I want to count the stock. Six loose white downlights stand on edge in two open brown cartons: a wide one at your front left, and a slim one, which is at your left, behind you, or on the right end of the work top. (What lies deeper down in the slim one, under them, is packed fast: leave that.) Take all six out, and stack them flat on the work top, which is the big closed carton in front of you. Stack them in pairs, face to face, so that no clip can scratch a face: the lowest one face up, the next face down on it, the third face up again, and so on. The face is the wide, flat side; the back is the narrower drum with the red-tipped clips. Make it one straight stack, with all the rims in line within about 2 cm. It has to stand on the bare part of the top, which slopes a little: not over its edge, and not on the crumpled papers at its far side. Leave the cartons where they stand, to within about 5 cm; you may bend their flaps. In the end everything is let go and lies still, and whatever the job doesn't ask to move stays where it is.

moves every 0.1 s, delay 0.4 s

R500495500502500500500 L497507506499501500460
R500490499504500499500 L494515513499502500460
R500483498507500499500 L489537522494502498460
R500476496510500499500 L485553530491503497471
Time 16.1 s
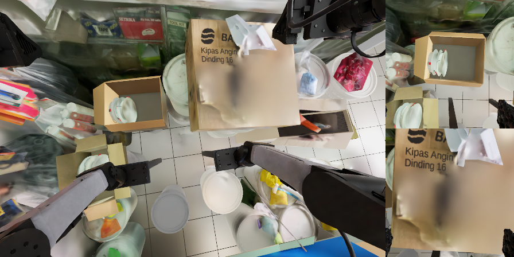C580 R560567314497588547599496514094 L421566292492587548599500516094

R500476497509500499500 L481568534490504496480
R500478497509500499500 L479574534491504495494
R500483498507500499500 L480576533494504495500
R500488497505500499500 L481576534496504495500
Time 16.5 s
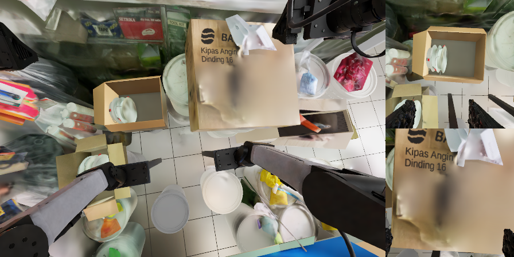C580 R560566314497588548599496514094 L420577296495592540599499516032

R500488498505500499500 L483577533498504496500
R500488498505500500500 L482578532500504496500
R500489498505500500500 L483579529502504497500
R500492499503500500500 L482579528503504497500
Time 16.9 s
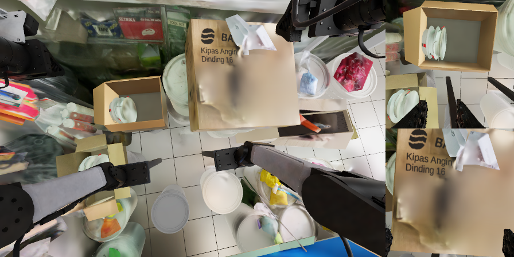C580 R560563313497586551599495514094 L414607303502597522599494515027

R500496500 L483580526505503498500
R500499502 L484581526506503498500
R500502502 L485582524508503499500
R500502501 L485582523510503500500
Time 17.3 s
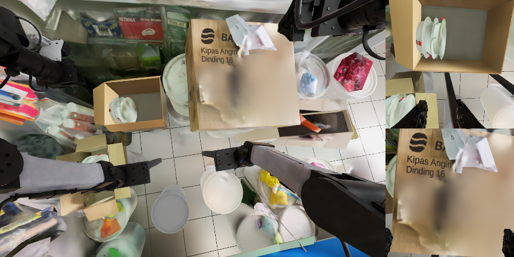C580 R560560312498584554599494514094 L410635308506599516599491514027

R500502501 L491581515508503499500
R500502501 L496580508506502498500
R500502501 L502571503503503496500
R500502501 L507564498500503495500
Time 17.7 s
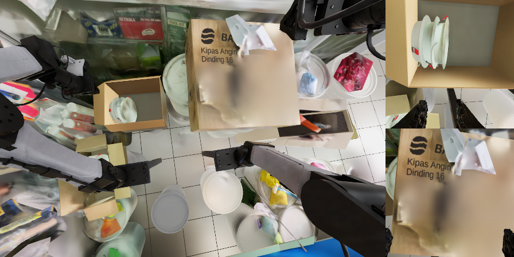C580 R560560312498584555599494514094 L406663311508598516599490513027

R500502501 L507548501499503495500
R500502501 L505535507500503496500
L501517514503503497500
L500506514504503498500
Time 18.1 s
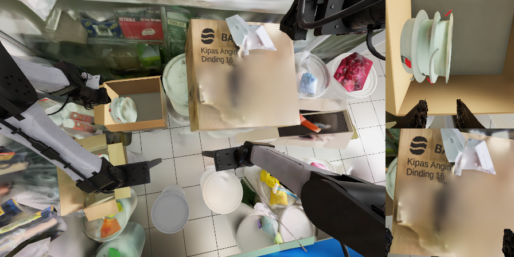C580 R560560312498584555599494514094 L408685308511599513598487513027

L502502509503502498500
L503502506502502497500
L504502505502502497500
L503502504501502497500
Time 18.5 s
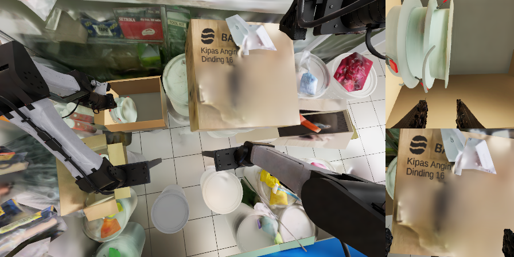C580 R560560313498584554599494514094 L408693309512599511598486513027

L504502503501502497500
L503502501
L503502499
L502501499
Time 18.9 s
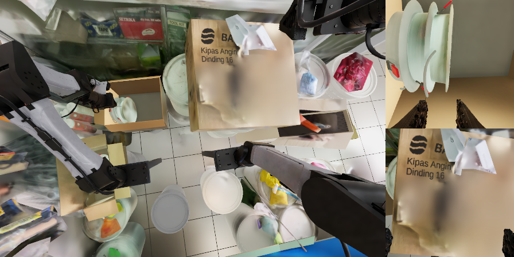C580 R560560313498584554599494514094 L408693310513598513598485512027

hold
hold
hold
hold
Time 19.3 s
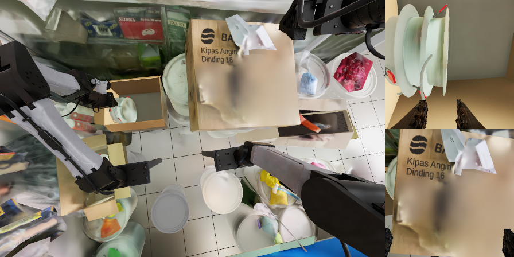C580 R560560313498584554599494514094 L409694310515598514598484510027

L501505499
L501510500498501500500
L503521501497501499500
L504530502497501499500
L506532501496502499500
L508532501496502499500
L507525503497502499500
